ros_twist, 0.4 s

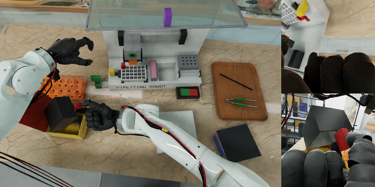R 371 241 153, 35 81 46, 37 -58 73, 21, tips -25 -117 187, -9 -151 197, -24 -119 108, -11 -113 98, 0 -120 88. L 553 232 205, 9 -64 -76, 99 13 1, 42, tips -51 126 202, -39 172 197, -32 128 106, -16 126 95, -5 130 83. Camera 164 13 777, 41 3 -91, 9 -100 1

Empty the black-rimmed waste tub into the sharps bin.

right_twist: {linear: {x: 0.001, y: -0.004, z: -0.007}, angular: {x: 0.04, y: 0.03, z: -0.02}}
right_gripper: {position: 0.000}
right_thumb: {thumb_x: 0.000, thumb_y: 0.000, thumb_z: 0.000}
right_index: {index_x: 0.000, index_y: 0.000, index_z: 0.000}
right_middle: {middle_x: 0.000, middle_y: 0.000, middle_z: 0.000}
right_ring: {ring_x: 0.000, ring_y: 0.000, ring_z: 0.000}
right_little: {little_x: 0.000, little_y: 0.000, little_z: 0.000}
left_twist: {linear: {x: 0.000, y: 0.000, z: 0.000}, angular: {x: 0.00, y: 0.00, z: 0.00}}
left_gripper: {position: 0.044}
left_thumb: {thumb_x: 0.000, thumb_y: 0.000, thumb_z: 0.000}
left_index: {index_x: 0.000, index_y: 0.000, index_z: 0.000}
left_middle: {middle_x: 0.000, middle_y: 0.000, middle_z: 0.000}
left_ring: {ring_x: 0.000, ring_y: 0.000, ring_z: 0.000}
left_little: {little_x: 0.000, little_y: 0.000, little_z: 0.000}
